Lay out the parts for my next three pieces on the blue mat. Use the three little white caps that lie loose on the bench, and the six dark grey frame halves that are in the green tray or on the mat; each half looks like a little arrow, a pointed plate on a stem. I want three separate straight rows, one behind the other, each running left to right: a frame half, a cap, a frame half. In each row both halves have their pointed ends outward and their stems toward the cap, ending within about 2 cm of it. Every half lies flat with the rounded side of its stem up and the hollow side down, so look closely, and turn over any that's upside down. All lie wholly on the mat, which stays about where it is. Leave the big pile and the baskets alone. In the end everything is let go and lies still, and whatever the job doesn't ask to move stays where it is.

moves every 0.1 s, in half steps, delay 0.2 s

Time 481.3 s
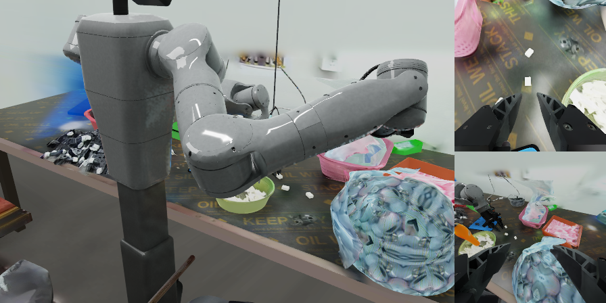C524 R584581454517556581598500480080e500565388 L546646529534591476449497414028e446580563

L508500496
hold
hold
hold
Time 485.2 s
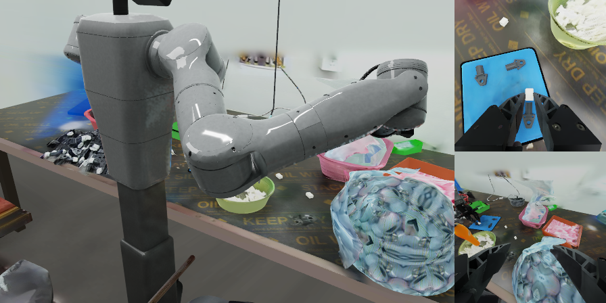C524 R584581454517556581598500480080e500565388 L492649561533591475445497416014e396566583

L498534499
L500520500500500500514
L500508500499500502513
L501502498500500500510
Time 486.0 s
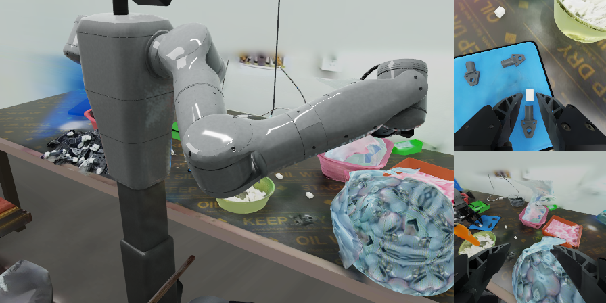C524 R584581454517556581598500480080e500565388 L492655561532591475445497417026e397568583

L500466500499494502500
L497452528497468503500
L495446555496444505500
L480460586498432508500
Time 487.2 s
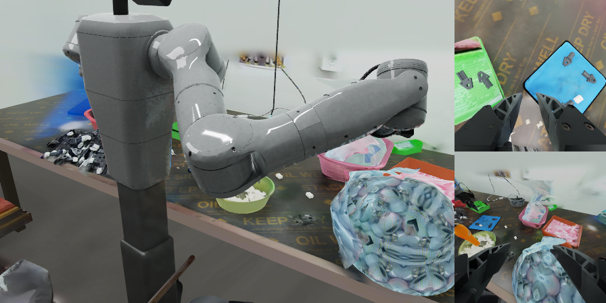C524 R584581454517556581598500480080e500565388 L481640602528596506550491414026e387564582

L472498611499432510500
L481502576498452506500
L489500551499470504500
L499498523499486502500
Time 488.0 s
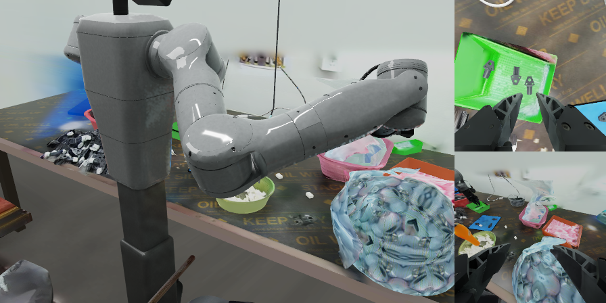C524 R584581454517556581598500480080e500565388 L474641628513598517590496456026e395563584

L504498499
L504498499
L504498499
L504498499
L504498499
L502498501
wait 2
L502518501
L502540501
L497564497
L493576496499502502500
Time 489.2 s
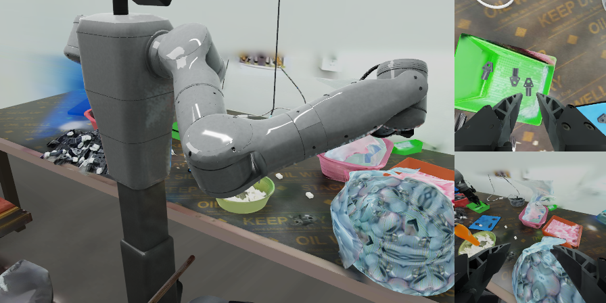C524 R584581454517556581598500480080e500565388 L475642628514598517590495456026e396564584

L493562496
L493544496
L496522499500500500482
L496510499499500502482
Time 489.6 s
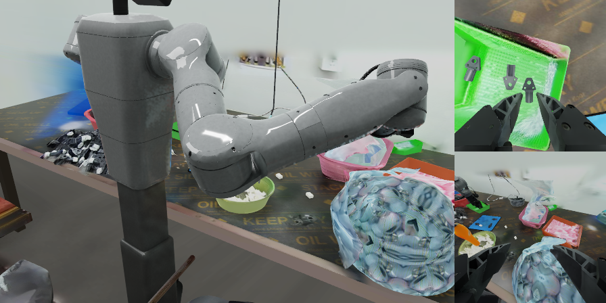C524 R584581454517556581598500480080e500565388 L475654628514598517589495455026e398567583

L496504499499500502490
L497504497
L497504497
L497504497
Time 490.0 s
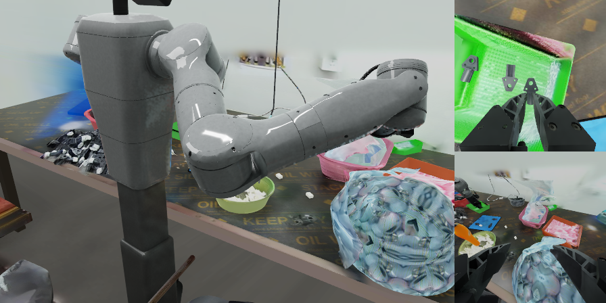C524 R584581454517556581598500480080e500565388 L474655629514598517589495455008e398568583

L497504497
L497504497
L497484497
L499462497
L503420497501518498500
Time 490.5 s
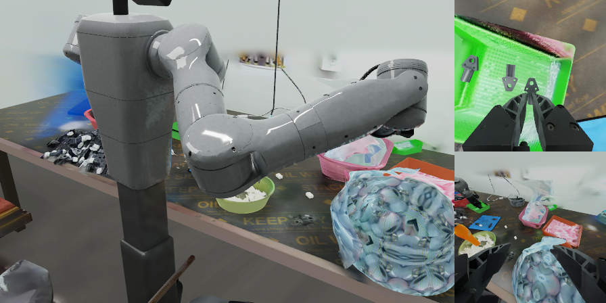C524 R584581454517556581598500480080e500565388 L474655628514598517589495455006e398567583

L508390494501536498500
L527422450503558497500
L547468402503574497500
L551506363498582499500
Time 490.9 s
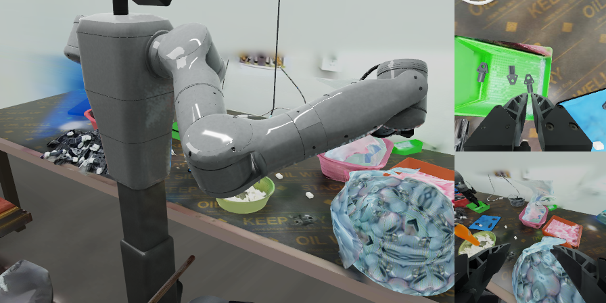C524 R584581454517556581598500480080e500565388 L475641625516598513579495439005e394562585

L548516360499580502500
L542518366501580503500
L544520365502582501500
L542524364501582503500
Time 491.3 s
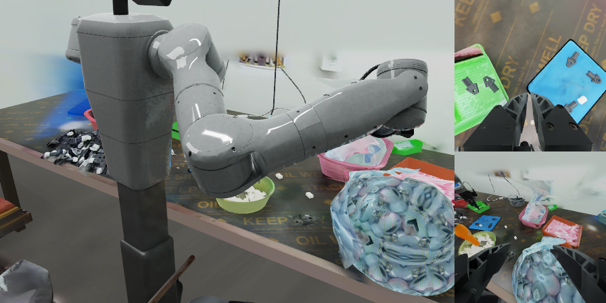C524 R584581454517556581598500480080e500565388 L485640599522598502534494406005e396557586

L546524361499582502500e584474508
L546522368499578502500e596468504
L541522376502574501500
L527520416502552501500
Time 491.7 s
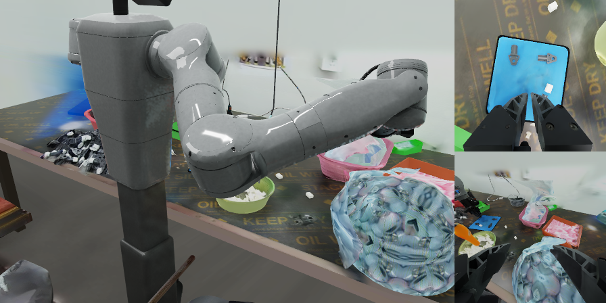C524 R584581454517556581598500480080e500565388 L495645571520597489476494403005e409552588

L515518454502532501500
L508510490502514501500e528482497
L501502496e515484499
L500498506
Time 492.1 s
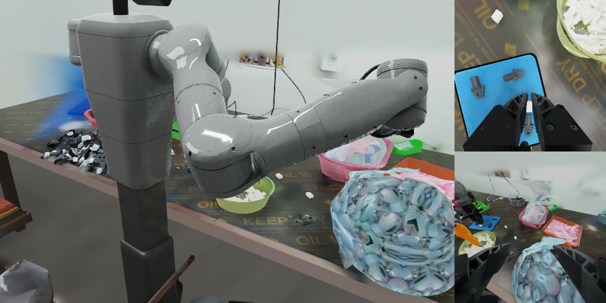C524 R584581454517556581598500480080e500565388 L500649555515598484446494416005e423549587

hold
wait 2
L496496518500488500500
L489494534500478500500
L475486576499454502505
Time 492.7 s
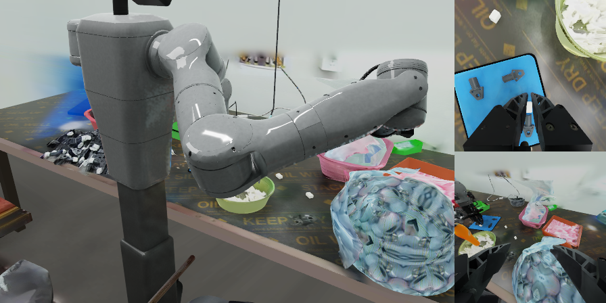C524 R584581454517556581598500480080e500565388 L500649556515598484446495416005e423547588

L464480602499434504505e427502510
L460476622499422502506e422502506
L459476625501422503500
L458476629501420503505
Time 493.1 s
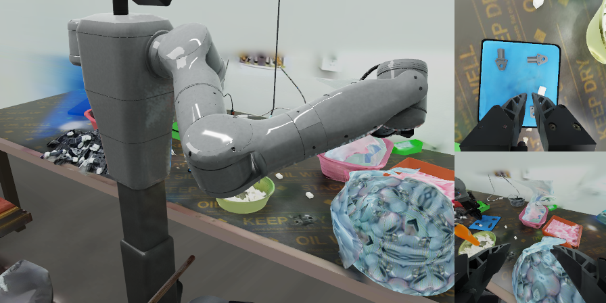C524 R584581454517556581598500480080e500565388 L494646572517598490481493402009e413548589

L459476625499420502500
L458480629499420502506
L455484630501420504500
L455492630501424504505
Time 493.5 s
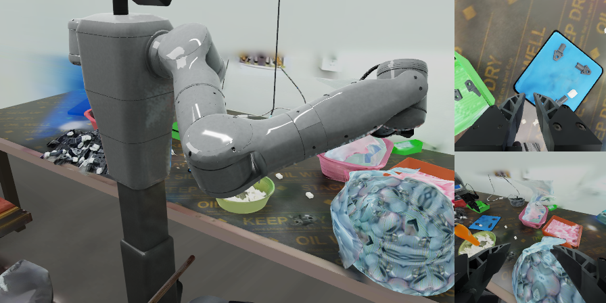C524 R584581454517556581598500480080e500565388 L486641597518598500538493408016e401548589

L458498627501426503500
L469502595501446503500
L480502561501466503500
L493500527500484500500
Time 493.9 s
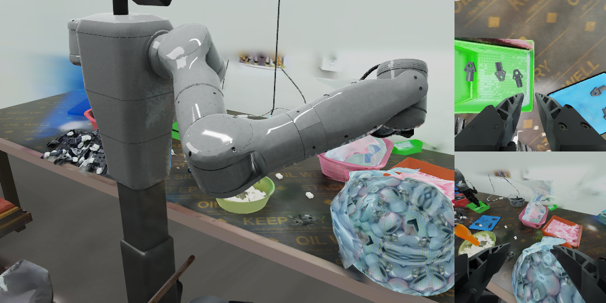C524 R584581454517556581598500480080e500565388 L477641621513599508580494440021e400548589

L498500512
hold
hold
hold
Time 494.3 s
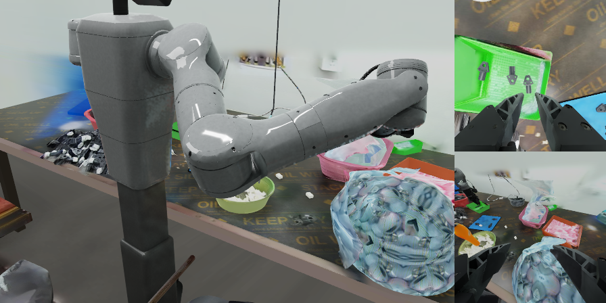C524 R584581454517556581598500480080e500565388 L475641627511599509586495449021e401548589

L500514500
L500528500500498500500
L499548497
L497562497500496500500
L494556498
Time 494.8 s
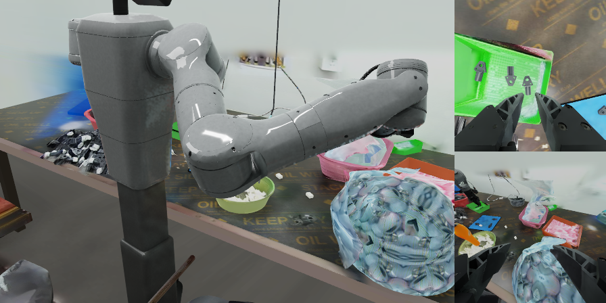C524 R584581454517556581598500480080e500565388 L476644627512599510586494449021e402549589

L494542500
L496530501
L496528499
L496518499
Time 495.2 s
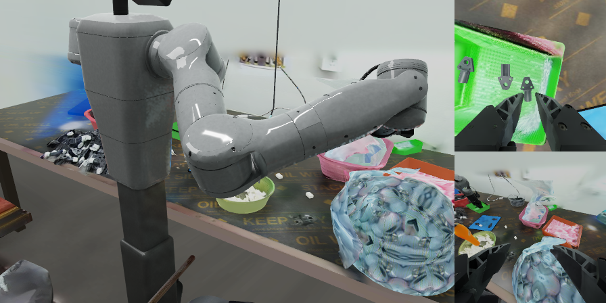C524 R584581454517556581598500480080e500565388 L476653627512599510587494451021e405553588

L496510499
L497504501501500503487
L497504501501500503487
L497502501500500500493
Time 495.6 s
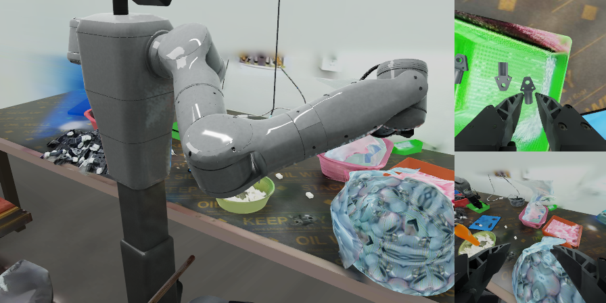C524 R584581454517556581598500480080e500565388 L476656627512599510587494451018e406555588

L497502501500500500493
L496502501500500500494
L496488501
L496474501
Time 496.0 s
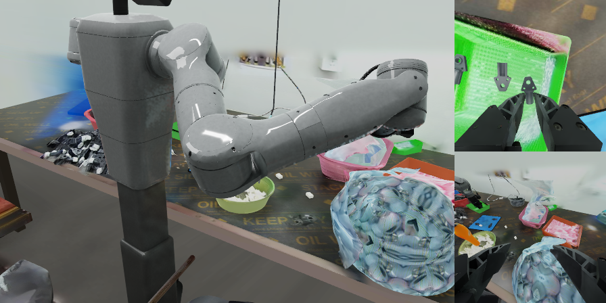C524 R584581454517556581598500480080e500565388 L476656627512599510587494451015e406554588

L499444502
L501422503
L505430504
L503452503
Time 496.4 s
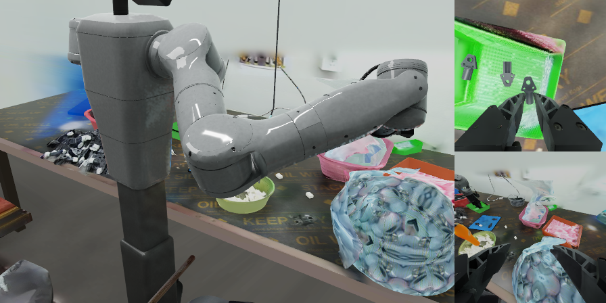C524 R584581454517556581598500480080e500565388 L475650626511599509587495451015e404552588

L500476500
L499490502
hold
hold
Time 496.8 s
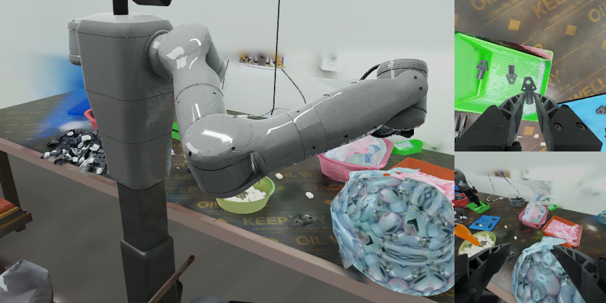C524 R584581454517556581598500480080e500565388 L475642626512599510587495451015e401548589

hold
L506496487500510500490
L513496473500520500490
L527494437500544500490
L536492409500562500490
L543496390498572499490
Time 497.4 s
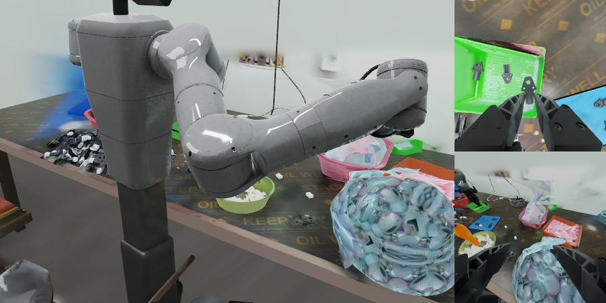C524 R584581454517556581598500480080e500565388 L477641622513599509581495441015e401548589

L542502385500576500490
L541508381499576502490
L538514378497576501490
L537516380497576501490
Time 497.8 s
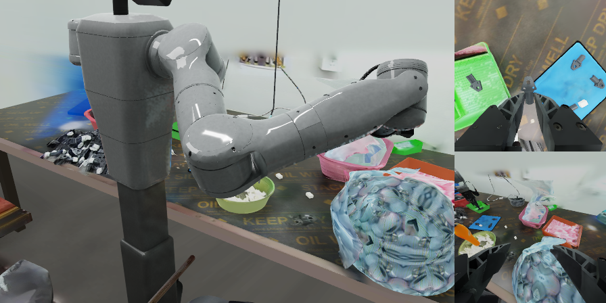C524 R584581454517556581598500480080e500565388 L485640602515599502541496409015e403548589

L532516382499576502490
L534514385499576502490
L534516385499576502490e587462493
L532520390502574501490e597456486
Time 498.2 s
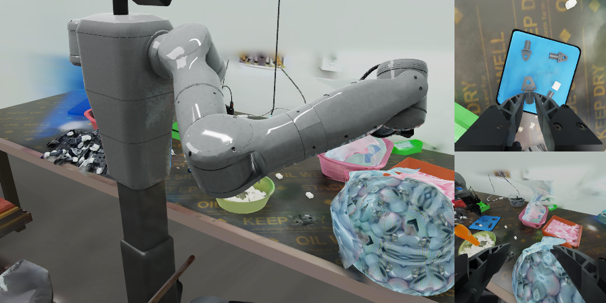C524 R584581454517556581598500480080e500565388 L494643578514599493486495401015e413546589

L526524401504572501490
L511544447501540503490
L499562489501510503490
L493556508
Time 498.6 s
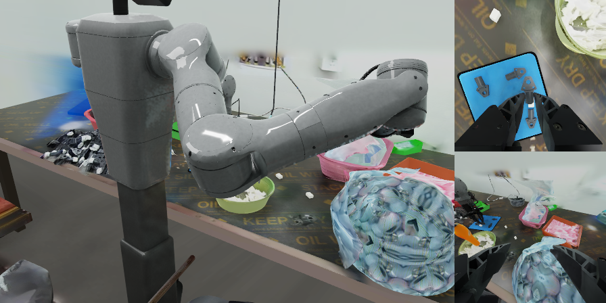C524 R584581454517556581598500480080e500565388 L501647556509599487441495420015e430541586

L494540498
L499520502500500500514
L497510501500500500514e508494496
L496506501500500500511e507492498
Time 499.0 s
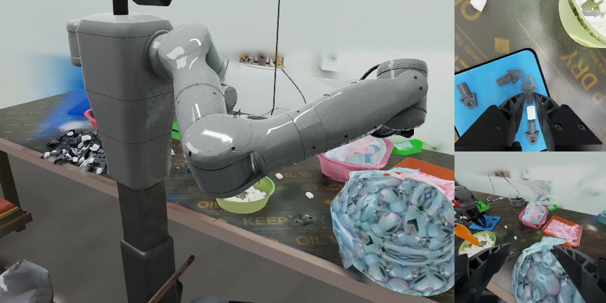C524 R584581454517556581598500480080e500565388 L500655556508599487439495421016e434545585

L499500504
hold
hold
hold
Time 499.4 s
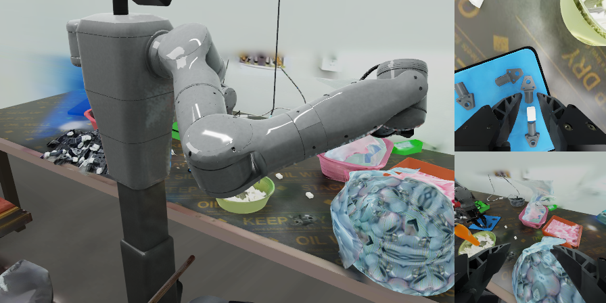C524 R584581454517556581598500480080e500565388 L500656556508599487439495421028e434544585

L500484500500498500500
L500468500500496500500
L530456497502472494500
L558454492503448490500
L592472476500438487505
L617490469499434485505e550562468
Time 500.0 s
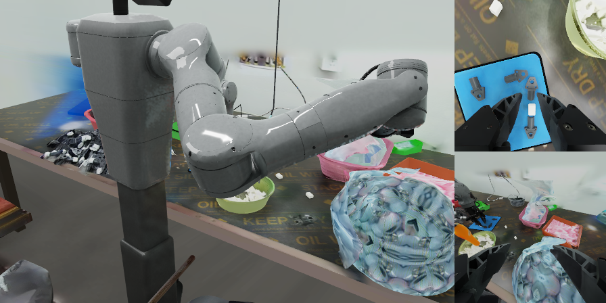C524 R584581454517556581598500480080e500565388 L503650557512599491452498412028e434544585

L628498468499430485506e576546453
L627498479502432488500
L619498478502434488505
L614498479502436488500
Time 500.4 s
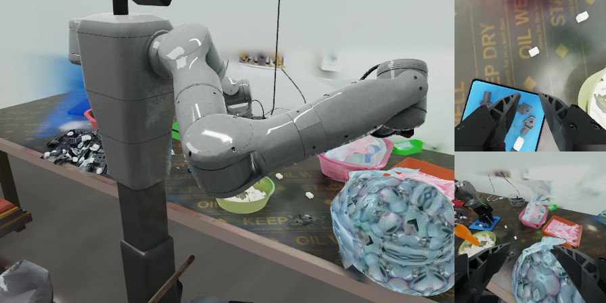C524 R584581454517556581598500480080e500565388 L527647552524597501500501400035e442555578

L581500484501454492500
L552502490499472496500
L523504499499486497500
L507502498
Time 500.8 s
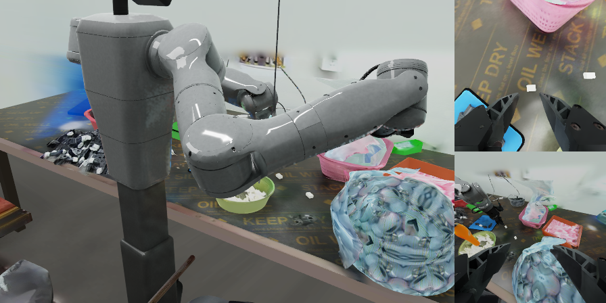C524 R584581454517556581598500480080e500565388 L546647548528595512537501407039e456561566

hold
hold
hold
hold
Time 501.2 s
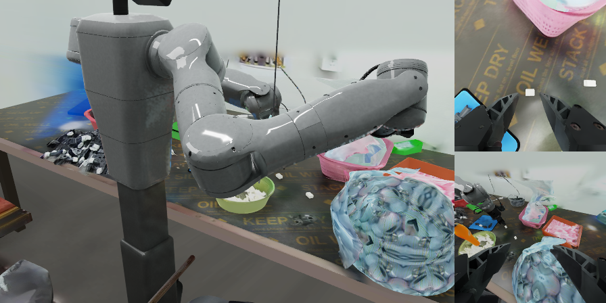C524 R584581454517556581598500480080e500565388 L548647548529595513541500409039e458562564

L501514498
L501526498
L499538497
L499544497
L496538499
L496530501
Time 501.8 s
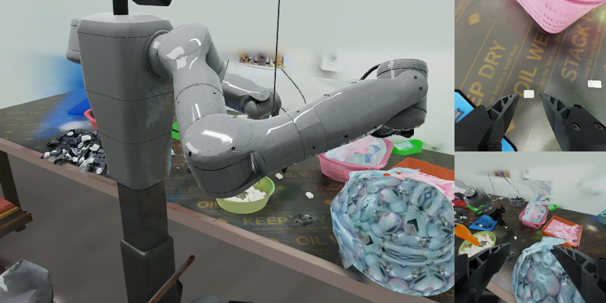C524 R584581454517556581598500480080e500565388 L549652548529595512541499409039e458564562

L499516502501498503473
L500506500501498503473
L500502500500500500484
L498502499500500500491
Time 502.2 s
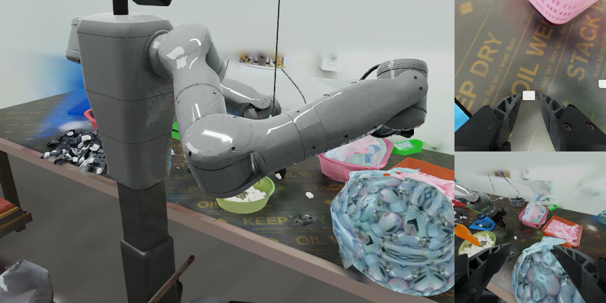C524 R584581454517556581598500480080e500565388 L548657548528595513541500409024e459566560

L497502501500500500492
L497502501500500500492
L497484501
L500466500502498501490
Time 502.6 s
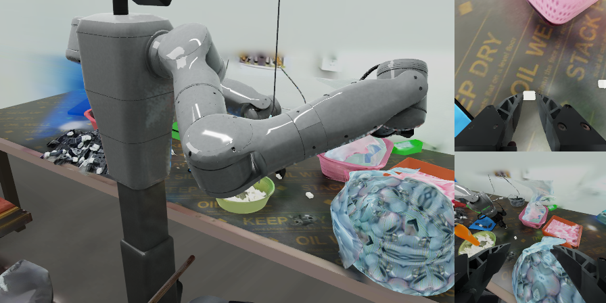C524 R584581454517556581598500480080e500565388 L548657547529595513541500409021e459566561

L470452520502482501490
L438450534500470500490e440510554
L405472553500466500490e412526564
L392494547497466497490
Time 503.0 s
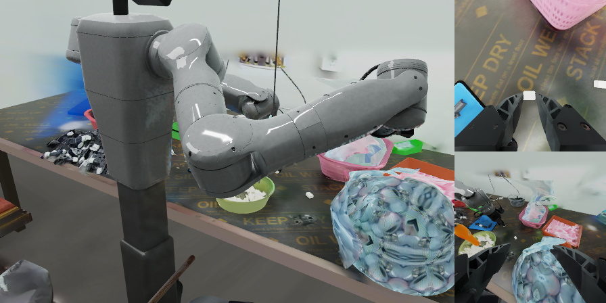C524 R584581454517556581598500480080e500565388 L541649553526595518552502415021e452566566

L379506553498466499490
L379504553497468501490
L386502553498468499490
L390502552500468500490
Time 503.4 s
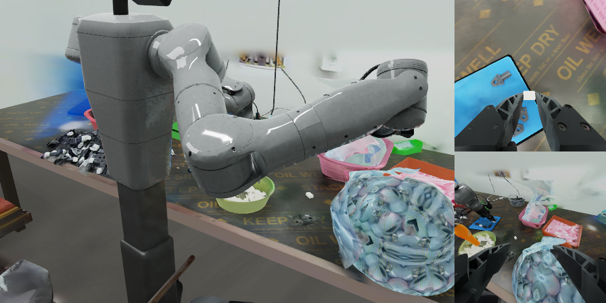C524 R584581454517556581598500480080e500565388 L521649563522595523570500429021e436569577

L419502536500478500490
L448502523500488500490
L478500510
L493500502
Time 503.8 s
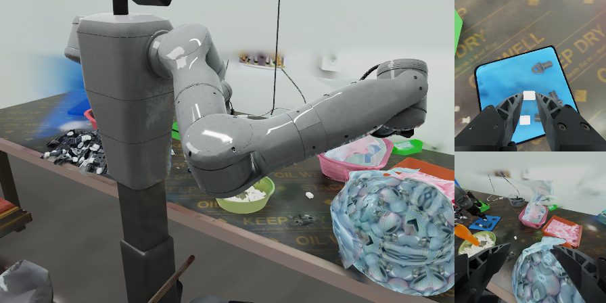C524 R584581454517556581598500480080e500565388 L502649572518595526583500444021e420569582

hold
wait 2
L499516502
L501532503
L498538499
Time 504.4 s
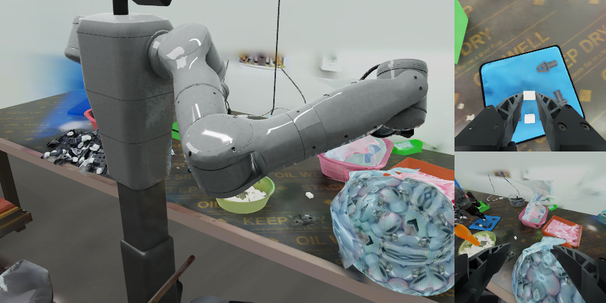C524 R584581454517556581598500480080e500565388 L500650573518595526583500445021e417569583

L496536499
L498520499499500502515
L498508499499500502515
L501502498500500500510
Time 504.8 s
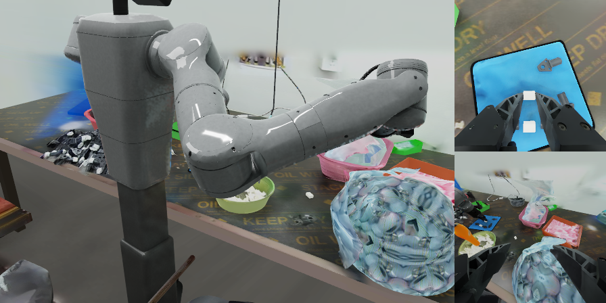C524 R584581454517556581598500480080e500565388 L501655573518595526583500445022e418571582

hold
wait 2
L498480499500496500500
L498456499500490500500
L539448471506468496500e560492490
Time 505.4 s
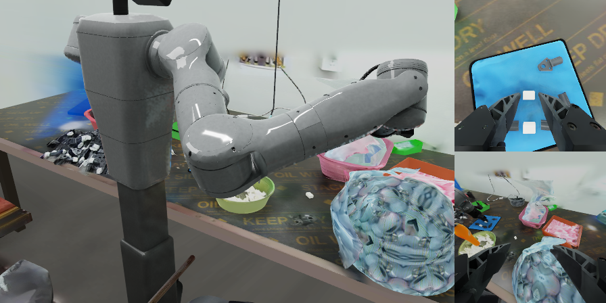C524 R584581454517556581598500480080e500565388 L500656573517595526584500445034e420571581

L578456441511448493500e619504463
L577476433508460496500
L552492458504474499500
L525498487503486499500
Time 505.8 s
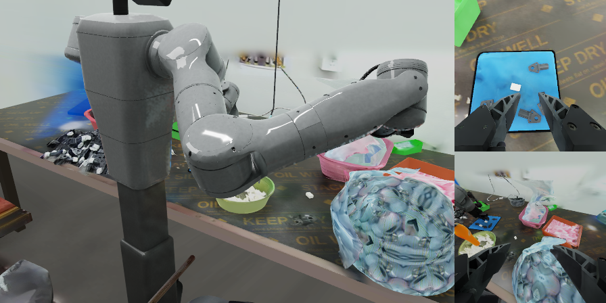C524 R584581454517556581598500480080e500565388 L509647565512593534595500468034e431571578

L509498497e516490497
Le505488504
L501498504
hold
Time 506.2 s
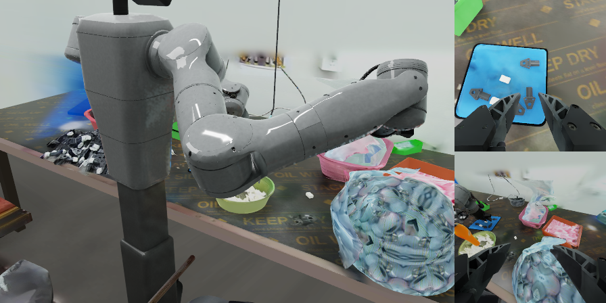C524 R584581454517556581598500480080e500565388 L514647561509593536597500477034e439571574

hold
L501512503
L501526503
L498538499501498503500
L496542499e516492495
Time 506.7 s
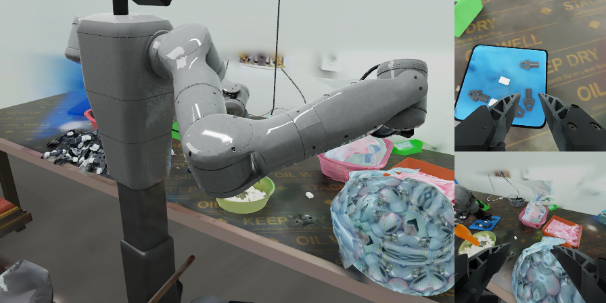C524 R584581454517556581598500480080e500565388 L514648562509593536597499477034e440570574

L498536499e517484499
L499524508
L499512504500498500474
L498504499500498500474
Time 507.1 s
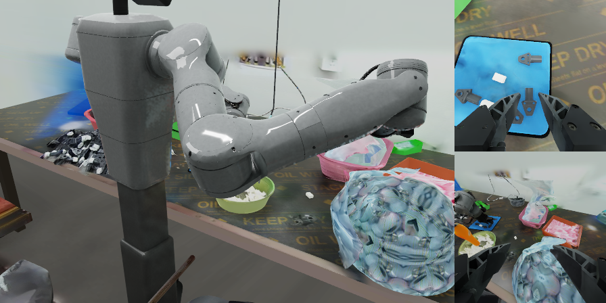C524 R584581454517556581598500480080e500565388 L514656562508593537597500477034e442570573

L498502499500500500486
L500502500500500500494
L500502500500500500494
L500502500500500500494
